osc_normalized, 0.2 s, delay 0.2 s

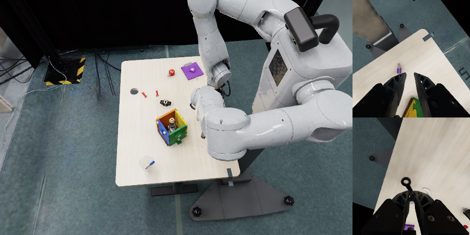R 189 -227 61, 1 -11 -99, 92 40 -4, 9. L 226 27 119, -20 15 -97, 57 82 1, 17. Camera 428 470 1071, -4 -50 -86, -100 9 0

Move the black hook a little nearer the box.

[0.009, 0.023, 0.003, 0.028, -0.004, 0.221, 1.00, 0.000, 0.000, 0.000, 0.000, 0.000, 0.000, 0.57]
